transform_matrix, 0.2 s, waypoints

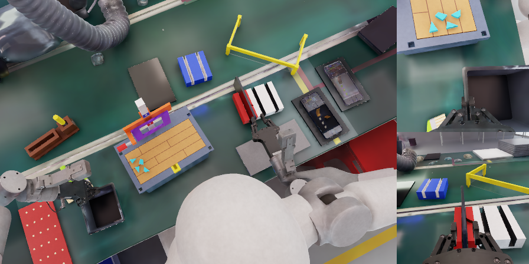R 300 -273 100, 99 -7 -16, -8 -100 -1, 25. L 311 287 95, -17 -55 -82, -98 6 16, 3. Camera 90 43 1037, 26 -12 -96, -42 -91 0
right matrix: 0.154 -0.076 0.985 0.300 -0.018 -0.997 -0.074 -0.273 0.988 -0.006 -0.155 0.100; gripper: 0.025
left matrix: 0.037 -0.985 -0.171 0.311 -0.836 0.063 -0.545 0.287 0.548 0.164 -0.821 0.095; gripper: 0.003

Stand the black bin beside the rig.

right matrix: 0.153 -0.076 0.985 0.300 -0.018 -0.997 -0.074 -0.273 0.988 -0.007 -0.154 0.100; gripper: 0.026
left matrix: 0.104 -0.986 -0.127 0.336 -0.830 -0.015 -0.557 0.270 0.548 0.163 -0.821 0.084; gripper: 0.000
